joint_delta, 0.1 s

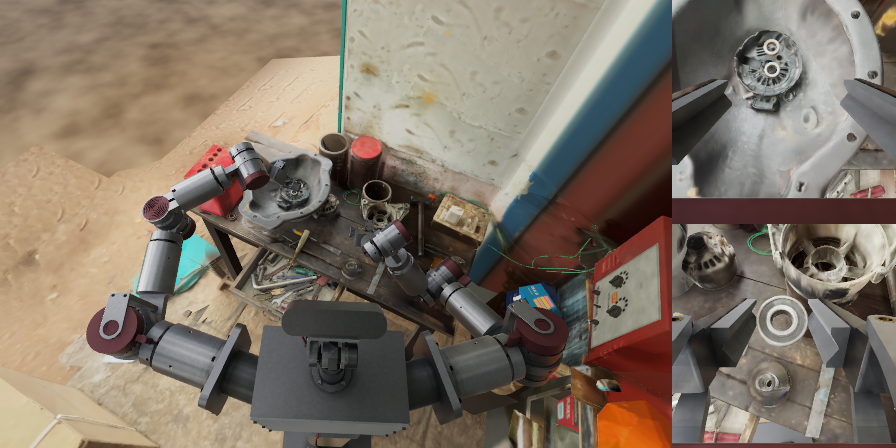R joints 162 -105 -114 -83 -8 121 43, 470 -101 194, 66 -3 -75, -8 -100 -3, 40. L joints -10 72 -10 -62 -78 79 -36, 616 181 252, 44 -20 -87, -43 -90 0, 82. Camera -188 5 1208, 56 0 -83, 3 -100 2

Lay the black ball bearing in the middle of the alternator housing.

R527498530458485543451460 L500500500500500500500501
